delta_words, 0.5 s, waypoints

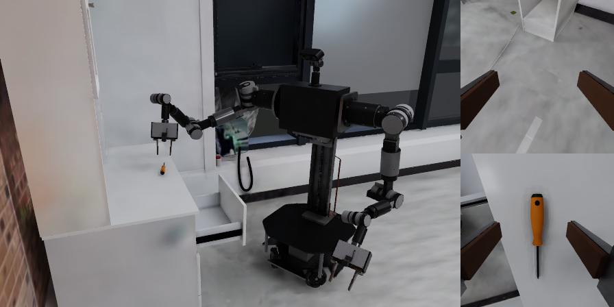R -361 645 1781, -6 97 -23, -99 -8 -10, 61. L 449 984 1152, -48 66 -57, -77 0 64, 74. Base. Head -28 39. Camera 754, 0 34 94, 100 0 0

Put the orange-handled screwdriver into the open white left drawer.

R left 6 down 25 tipaway 0 close 1
